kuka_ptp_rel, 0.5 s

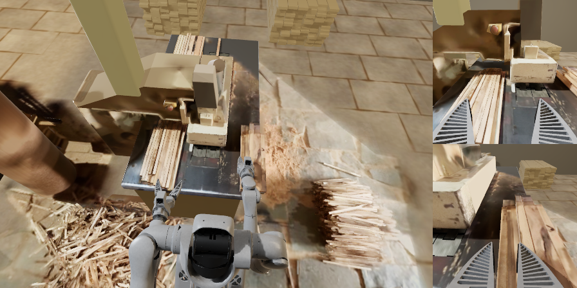R joints -61 5 -9 -130 -5 -63 -5, 590 -161 134, 83 1 -55, 2 -100 0, 43. L joints 128 -5 -7 -164 -4 17 -5, 338 266 248, 93 3 -36, 3 -100 0, 119. Camera -127 -5 1426, 53 2 -85, 8 -100 2

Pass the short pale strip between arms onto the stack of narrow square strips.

R: PTP_REL {A1 3.42, A2 0.58, A3 0.50, A4 5.84, A5 0.14, A6 1.87, A7 0.10}
R: GRIP(44.4)
L: GRIP(118.6)
